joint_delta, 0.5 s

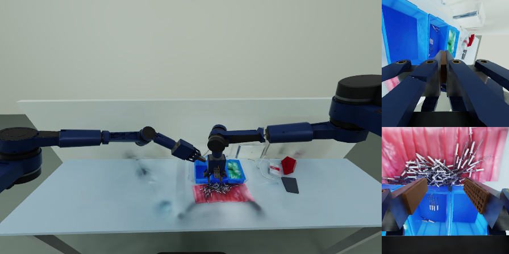R joints -2 74 -75 -88 -74 72, 455 -127 63, 0 -4 -100, -1 100 -4, 57. L joints 11 66 -67 39 -28 152, 518 -65 160, 12 -77 -63, 10 -62 78, 0. Torso joints 30. Base. Camera 18 1 696, 84 0 -54, 0 -100 0

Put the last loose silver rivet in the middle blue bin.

R488507507489506501499 B500500500
